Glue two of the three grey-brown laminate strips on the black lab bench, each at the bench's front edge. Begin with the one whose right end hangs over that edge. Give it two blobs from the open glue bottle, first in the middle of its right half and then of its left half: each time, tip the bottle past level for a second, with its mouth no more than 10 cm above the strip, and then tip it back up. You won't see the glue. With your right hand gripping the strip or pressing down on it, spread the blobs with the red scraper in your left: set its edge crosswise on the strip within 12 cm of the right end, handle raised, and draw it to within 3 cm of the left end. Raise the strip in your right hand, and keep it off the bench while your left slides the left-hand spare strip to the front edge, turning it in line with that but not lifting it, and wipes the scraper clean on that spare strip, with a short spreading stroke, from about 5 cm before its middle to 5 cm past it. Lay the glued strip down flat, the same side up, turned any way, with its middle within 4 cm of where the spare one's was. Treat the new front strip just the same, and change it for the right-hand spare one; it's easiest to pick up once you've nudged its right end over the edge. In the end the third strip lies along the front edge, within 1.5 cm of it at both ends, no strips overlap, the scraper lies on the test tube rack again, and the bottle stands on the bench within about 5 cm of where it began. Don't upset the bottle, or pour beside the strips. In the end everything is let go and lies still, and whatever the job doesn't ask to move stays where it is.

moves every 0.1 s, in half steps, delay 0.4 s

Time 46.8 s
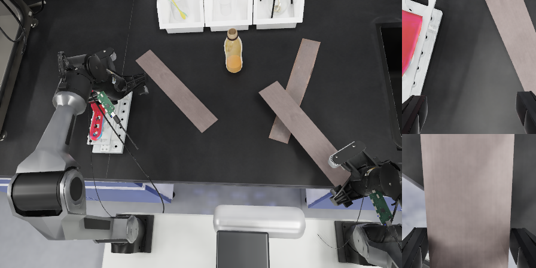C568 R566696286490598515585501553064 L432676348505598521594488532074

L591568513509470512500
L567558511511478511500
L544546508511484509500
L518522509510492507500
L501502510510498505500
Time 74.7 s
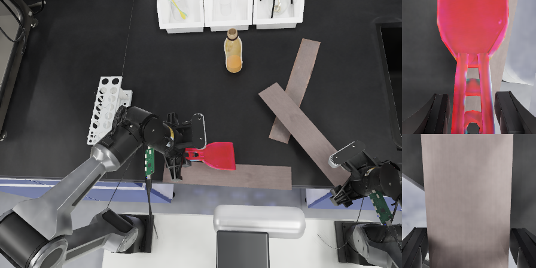C568 R566696286490598515585501553064 L468680303519598500505499400035

L518498503506502500490
L508492506506502500490
L504490506
L502490504
L502490504
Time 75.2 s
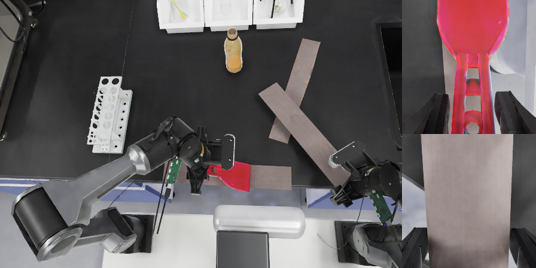C568 R566696286490598515585501553064 L478686297512599496491497400035

L502490504
L500492504
L500494502
L500494500
L500494500
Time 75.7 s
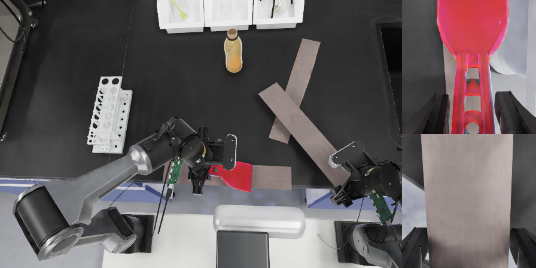C568 R566696286490598515585501553064 L479686297512599497491498400035

L500496500
hold
hold
hold
L500504498500498502490
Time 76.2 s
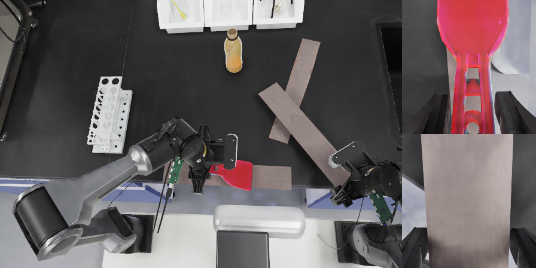C568 R566696286490598515585501553064 L479685297512599499490500400035

L500508500500498504490
L502516500503496510490
L502526500503496514490
L498530502501496514490
L494530504501496510490
L488528505
L486528505
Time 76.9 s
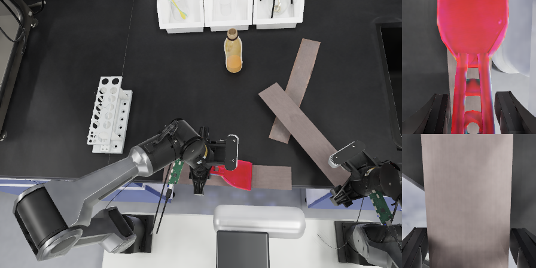C568 R566696286490598515585501553064 L480686297508600500492501400035

L474526503
L462526502
L448522503498500508490
L438518503496500508490
L434514503496502508490
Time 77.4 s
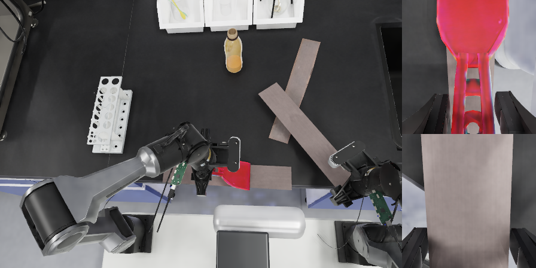C568 R566696286490598515585501553064 L479690298506600502493502400035

L432514504498502508490
L434512501498502508490
L434512501498502508490
L434512501499502510490
L434512501499502510490
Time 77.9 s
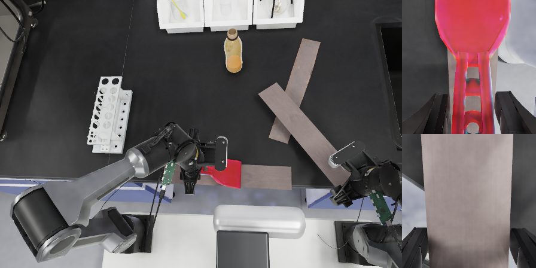C568 R566696286490598515585501553064 L471691299505600502494502400035

L432512500497502510490
L432512500497502510490
L436512497495504510490
L440512497494504508490
L454510494494502506490
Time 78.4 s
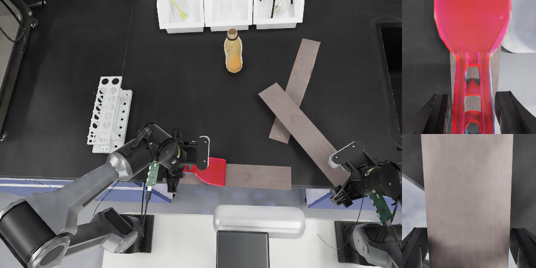C568 R566696286490598515585501553064 L460691300503600503494504400035

L466510494494502504490
L480500493494502492490
L488492493493502482490
L493490490493502478490
L499492488491502480490
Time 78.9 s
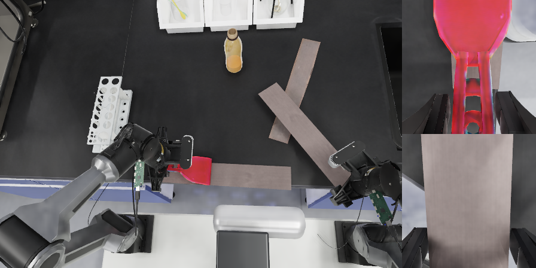C568 R566696286490598515585501553064 L450691301501600504493504400035

L499500488491500488490
L501506488492500492490
L501510490494500496490
L501512490492500498490
L501512490492498498490
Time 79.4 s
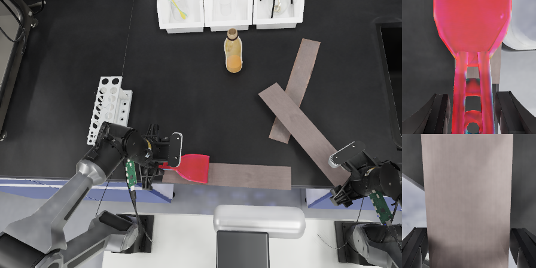C568 R566696286490598515585501553064 L448688302511599504492505400035

L502512492492498498490
L502510492494498498490
L500508494
L500506496
L500504500
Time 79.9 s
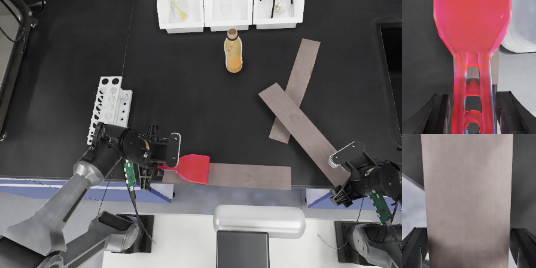C568 R566696286490598515585501553064 L448687301513599503492504400035

hold
hold
hold
hold
R490498505500498500490 L496490508502494498490
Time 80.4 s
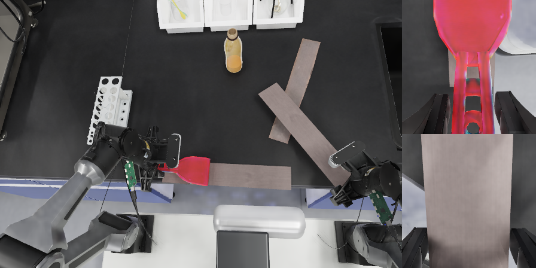C568 R566696286490598515585501553064 L448688300514599501493502400035

R483498511500494500490 L495482516502486496490
R454496530502486502490 L484456537507464490490
R430494548506480502490 L477434557511446485490
R403490569508474504490 L460418574517426479490
R386488580510472505490 L448412581519416477490
R376486587512474507490 L434422582521410475490
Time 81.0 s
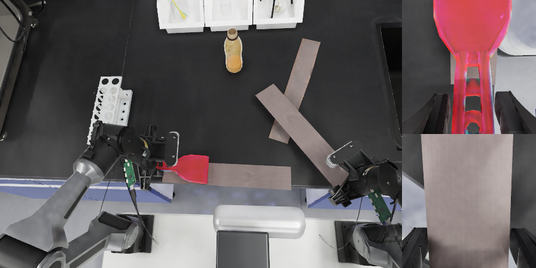C568 R563696287489599513583502556064 L446687302515599502500502400035

R370484587512474507490 L424432580523408475490
R368482587513480509490 L410450579525406477490
R366480585513482511490 L398460579527406479490
R366476585513486511490 L384478574529404480490
R366472585513488511490 L373492569527404483490
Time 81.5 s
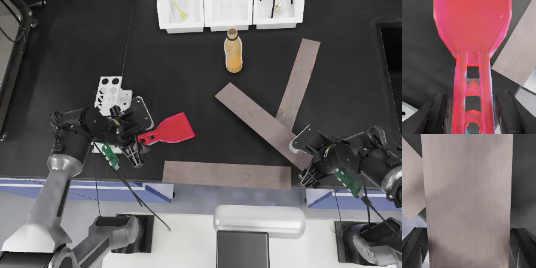C568 R541696302485598512569502572064 L434674317522595521555506417035

R366466585513494513490 L373506555525410487490
R368464583513498513490 L378514542523418489490
R370460579513500511490 L405510529520438493490
R372454577515504511490 L431500524518456497490
R374446577515506511490 L459490518514474501490
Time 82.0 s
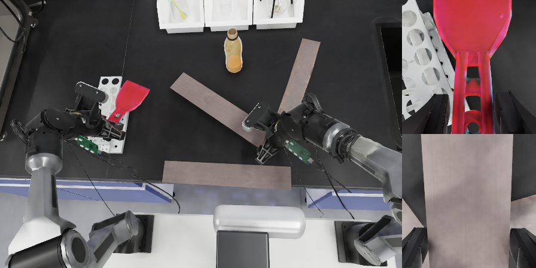C568 R515696319480597513561502579064 L411673328512589544595503469035

R378440578515510513490 L477484517512486503490
R393436570515512513490 L485482515510492503490
R407432559517512513490 L487482515510494505490
R434428541517508511490 L489482515510494505490
R453424528515506511490 L489480515510494505490
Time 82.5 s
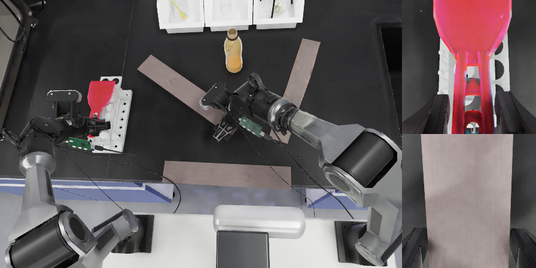C568 R488698336478596515563502577064 L400677330503587549600499496035

R475420517515502511490 L493490510508496504490
R485418511515502511490 L496502504504500502490
R490418509517500511490 L502518498500502500490
R490418509517500511490 L506532492496504500490
R488418509517500511490 L504534494
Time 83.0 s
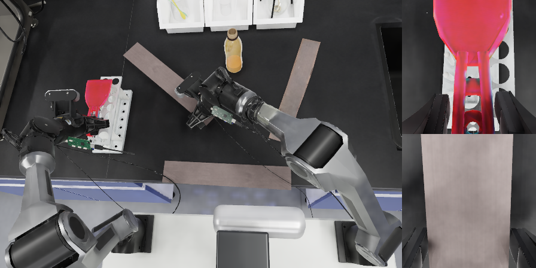C568 R476700343478596517568502573064 L399677331500586551600500499035

R488416509515500511490 L502530498
R490428507513500509490 L500520502
R494448504508500508490 L500512502
R498488498502500500490 L500506502
R502518496496500494490
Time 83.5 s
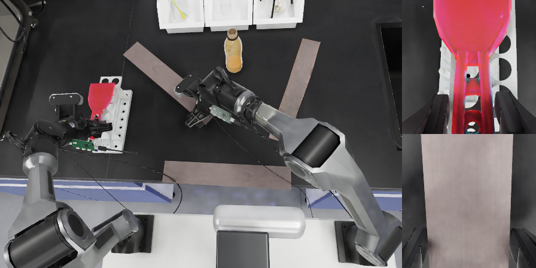C568 R476699344479596518568501573064 L399681330501587550600499498035

R504536494492500492490
R504548494489500491490
R502542494492500492490
R500532496494500494490
R500518498
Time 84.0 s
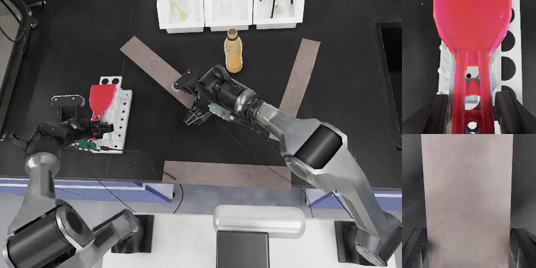C568 R476698344479596519568501573064 L399683330501586550600500498035

R498508498
R498500498
R496496500
R496496500
R498496498
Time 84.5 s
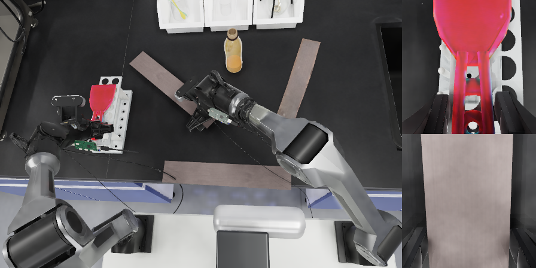C568 R477707343485598513568501573064 L399683330501586550600500498035

R498494498
R498494498
R498496498
R498496498
R498496498
R498496498
R498496498
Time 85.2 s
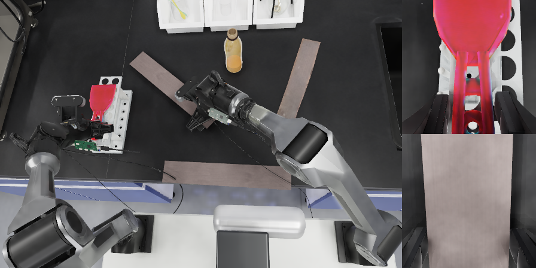C568 R476707343484598514568501573064 L399683330501586550600500498035

R498496498
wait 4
R502498502500500500520 L500500500500500500521
R502498502500500500520 L500500500500500500521
R502498502500500500517 L500500500500500500518
hold
